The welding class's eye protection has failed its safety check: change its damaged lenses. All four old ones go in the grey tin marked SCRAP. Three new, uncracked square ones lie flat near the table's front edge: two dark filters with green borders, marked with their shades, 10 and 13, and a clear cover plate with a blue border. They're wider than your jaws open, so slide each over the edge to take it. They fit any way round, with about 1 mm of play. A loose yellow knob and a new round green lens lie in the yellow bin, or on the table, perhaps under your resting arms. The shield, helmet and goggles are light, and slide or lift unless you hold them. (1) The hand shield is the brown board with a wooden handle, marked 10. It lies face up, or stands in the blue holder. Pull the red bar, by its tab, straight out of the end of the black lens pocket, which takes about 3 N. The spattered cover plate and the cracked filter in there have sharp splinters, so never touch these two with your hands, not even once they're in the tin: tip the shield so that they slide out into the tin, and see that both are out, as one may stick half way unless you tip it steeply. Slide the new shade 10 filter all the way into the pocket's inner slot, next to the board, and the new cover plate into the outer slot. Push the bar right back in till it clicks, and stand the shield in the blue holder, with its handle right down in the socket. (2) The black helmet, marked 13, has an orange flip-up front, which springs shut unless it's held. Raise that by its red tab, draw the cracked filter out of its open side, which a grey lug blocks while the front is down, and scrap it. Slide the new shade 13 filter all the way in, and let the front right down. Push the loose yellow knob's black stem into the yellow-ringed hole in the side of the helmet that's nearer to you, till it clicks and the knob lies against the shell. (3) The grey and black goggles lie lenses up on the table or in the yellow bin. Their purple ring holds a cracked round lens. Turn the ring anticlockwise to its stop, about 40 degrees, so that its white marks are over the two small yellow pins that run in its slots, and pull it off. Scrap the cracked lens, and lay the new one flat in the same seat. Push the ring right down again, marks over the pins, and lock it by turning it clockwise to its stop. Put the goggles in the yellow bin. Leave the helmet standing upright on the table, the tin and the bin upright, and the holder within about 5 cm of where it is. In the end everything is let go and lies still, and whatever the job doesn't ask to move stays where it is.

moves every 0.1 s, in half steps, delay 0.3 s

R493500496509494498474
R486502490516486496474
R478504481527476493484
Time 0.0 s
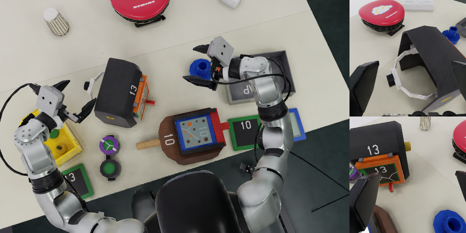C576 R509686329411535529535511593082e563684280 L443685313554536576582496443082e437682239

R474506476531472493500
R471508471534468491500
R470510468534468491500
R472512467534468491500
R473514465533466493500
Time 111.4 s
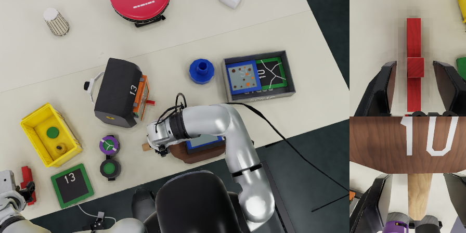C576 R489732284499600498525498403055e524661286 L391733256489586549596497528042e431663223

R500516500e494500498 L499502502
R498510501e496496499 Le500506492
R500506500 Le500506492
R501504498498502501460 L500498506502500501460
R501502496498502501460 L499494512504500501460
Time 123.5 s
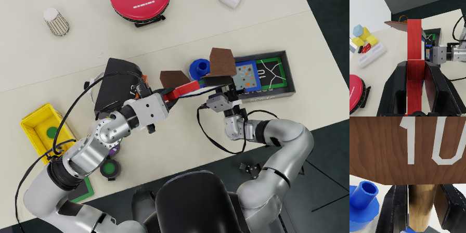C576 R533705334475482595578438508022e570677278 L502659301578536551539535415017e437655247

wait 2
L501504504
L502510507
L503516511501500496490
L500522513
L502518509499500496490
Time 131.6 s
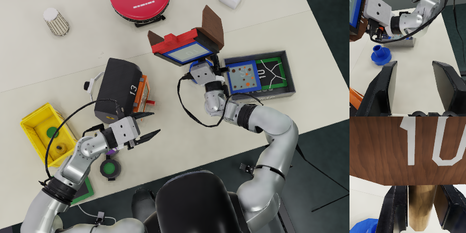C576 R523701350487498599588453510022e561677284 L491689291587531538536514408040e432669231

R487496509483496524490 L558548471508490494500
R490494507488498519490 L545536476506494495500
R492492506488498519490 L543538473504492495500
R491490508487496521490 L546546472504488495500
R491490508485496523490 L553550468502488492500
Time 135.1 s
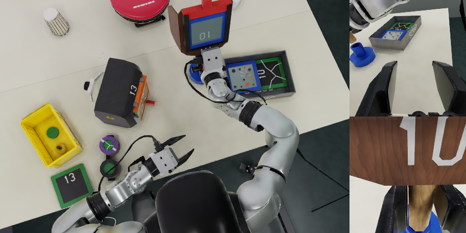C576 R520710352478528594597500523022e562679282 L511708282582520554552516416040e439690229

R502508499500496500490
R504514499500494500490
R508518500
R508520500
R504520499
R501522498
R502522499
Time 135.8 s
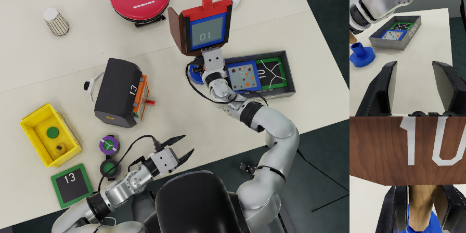C576 R520712352475527593597501526022e563679282 L511708282582520554552516416040e439690229

R502520501
R503516505
R500514506
R500512508500500500490
R501508502508500502490
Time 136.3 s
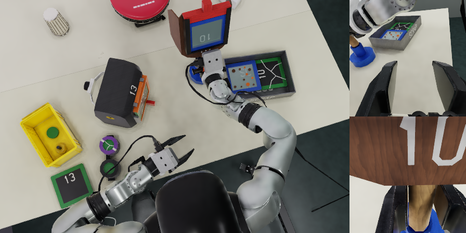C576 R520714353475527593597501526022e561681282 L511708282582520554552516416040e439690229

R503502497515498505490
R505500489525500507490
R505498485529500507490
R506500485529500507490
R506498487527500506490
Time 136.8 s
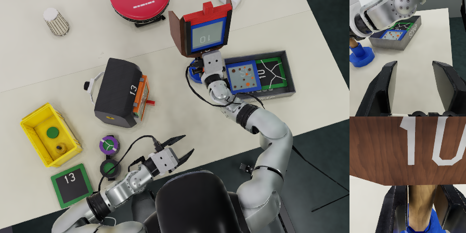C576 R520715354474521594596502526022e560684281 L511708282582520554552516416040e439690229

R505508489516500503490
R504514493508500500490
R504516495
R504522495
R504524495
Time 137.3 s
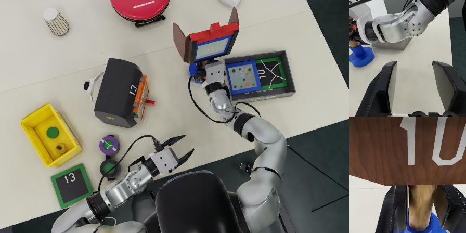C576 R521715352474502597597502526022e558690279 L511708282582520554552516416040e439690229

R504524495
R503518497
R503514497
R504514495
R504512495
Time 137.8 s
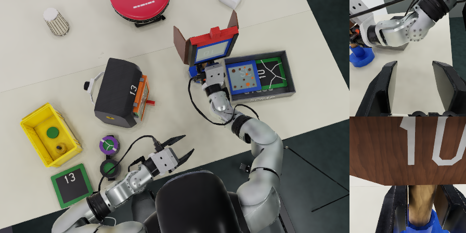C576 R521717351474501597597502526022e557692278 L511708282582520554552516416040e439690229

R504510495
R503510497
R501510496
R502508499
R502508499
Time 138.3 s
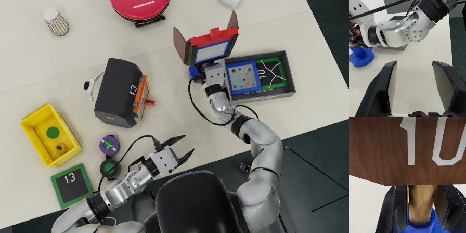C576 R521717351474501596596502526022e556692278 L511708282582520554552516416040e439690229

R502508499
R501506498
hold
hold
hold
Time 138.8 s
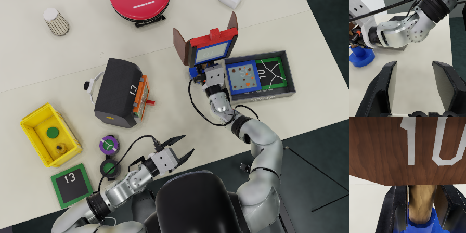C576 R521718351473501596596501526022e556692278 L511708282582520554552516416040e439690229

hold
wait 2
R500500500500500500540 L474492511494500507486
R501500498500500500540 L446484520490500514486
R501498498502500501540 L449482518490500512491
R498488501503498503535 L449476516489500509500
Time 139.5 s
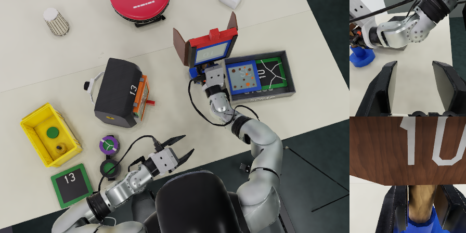C576 R521718351474502596596501526025e557692278 L511708282582520554551516416038e438689228

R496490501503498503520 L443470517486502511500
R498494499502498501509 L425464522485500516500
R500494500 L449472516489500509500
R501496498 L446474513487496509500
L436470512486496511500
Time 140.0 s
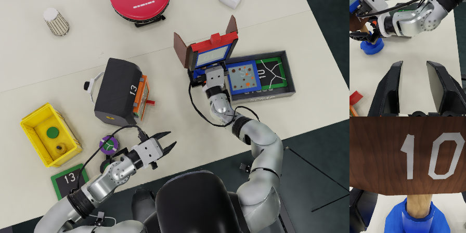C576 R521719350474503597597501526080e557692277 L499703285580534550548514414027e433678228

R501500498 L416464517485494516500
L442470514491496510500
R501506498498500499500 L438474511489494509500
R501512498 L428474510486492511500
R501516498 L408470515485486514500
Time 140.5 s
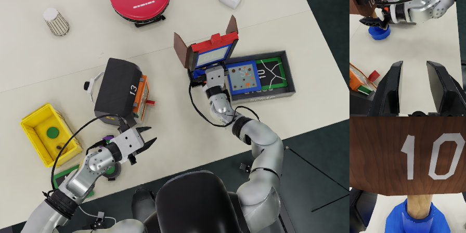C576 R521719350474502596596501526081e557692277 L486698287576546546547510412027e431666225

R501514498 L434476512489490509500
R501516498496502499500 L433482509490486507500
R501518498 L423486507487484509500
R501522498494502500500 L404486507484480512500
R501518498 L429486508491484510500
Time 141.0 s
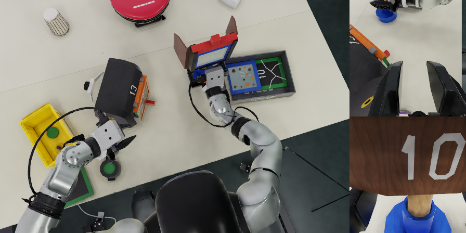C576 R521719350474502596596501526081e556693277 L474694287570557543549504413027e431659223

R502514494 L425496507490482512500
R502510494 L420506503486480513500
R502510492 L405510503483476514500
R505510485 L406520500483474516500
R507508477 L407528498482476518500
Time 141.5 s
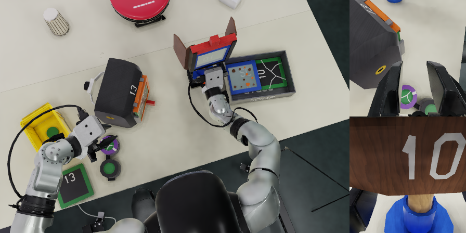C576 R521721350474503597597502526081e556694277 L461694287563566541556498417027e432657222

R508508473 L413530499484476518500
R507506471 L413534499484476518500
R507506469 L411536499484474518500
R506506466 L413536499484476518500
R506508466 L409538496484474520500
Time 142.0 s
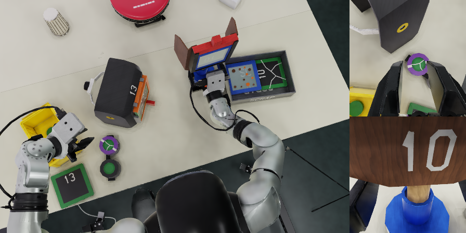C576 R522721347475504597597503525081e558693276 L444701286550578539568493427027e431658224

R506510466 L410536492486474521500
R505514468 L417532490486474519500
R503514476 L437518494492482514500
R502514478 L448514493493484510500
R506514479 L450510492493484510500
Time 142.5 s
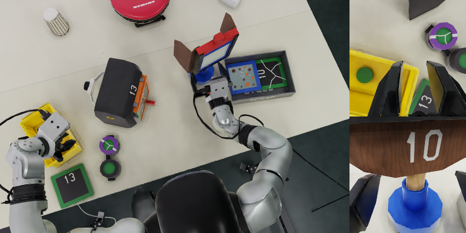C576 R524720342475502597597503525081e563692275 L429711285534588534578494438027e431662228

R506516479 L454508493495486509500
R504516480 L458506494495488509500
R503516484 L464504494496488507500
R505516485 L468502495498490508500
R504516487 L470500495498490506500
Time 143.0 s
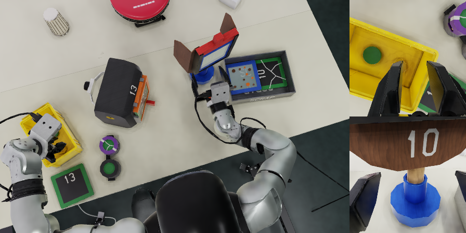C576 R524720339475502597597503525081e565692274 L421715284526592530584495445027e431664231

R506516485495500496500 L470500495498490506500
R504516487495500496500 L472500496498490506500
R504516487495500494500 L474498496498492506500
R503516488 L479494500501494504500
R503516490 L484494499
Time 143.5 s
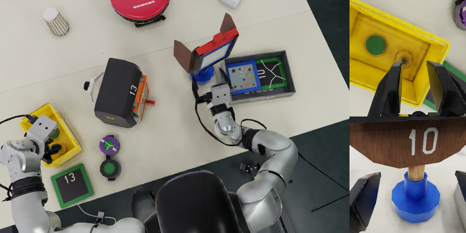C576 R525720337475502597597504525081e566691273 L417718283522594527586495449027e432665232

R504518493 L485492500
R504518493 L487492500
R502514494 L487492500
R501508496 L487492500
R501504498 L489492501
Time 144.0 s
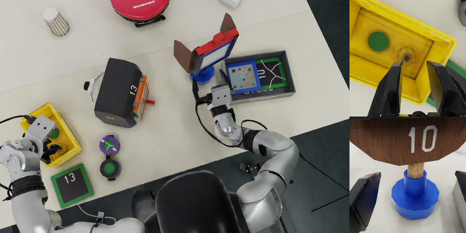C576 R525720336475503597597503525081e566691273 L416718282520594527587495450027e432665233

L492492500
L496494501
L498496501
L499498502
hold
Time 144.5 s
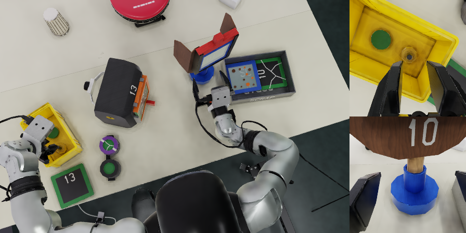C576 R525722336475505597597502525081e566691273 L414718282519594528587496452027e432665233

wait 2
L498510499
L496518499
L496532499
L497542497
L499550498
